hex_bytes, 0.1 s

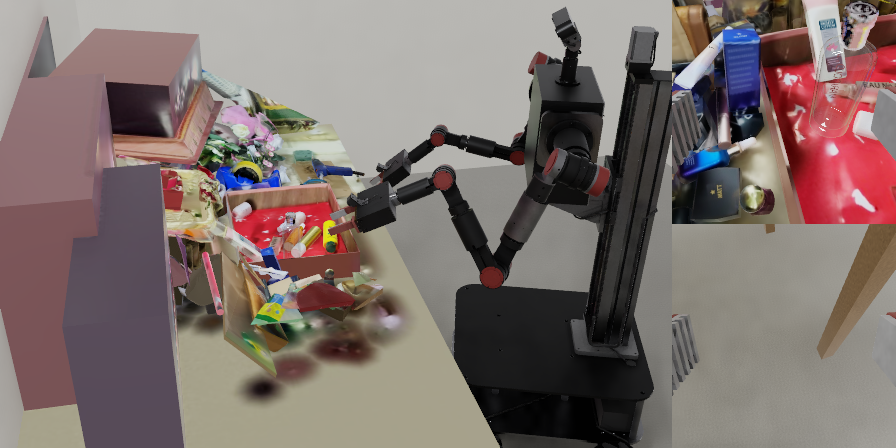R 130 1352 2684, -74 67 10, 13 -1 99, 70. L -3 1042 1867, -90 43 4, 4 0 100, 70. Base. Camera 1212, 0 49 87, 100 0 0

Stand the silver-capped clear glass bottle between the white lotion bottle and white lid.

80080080080080080000080080080080080080000083D7F27E2
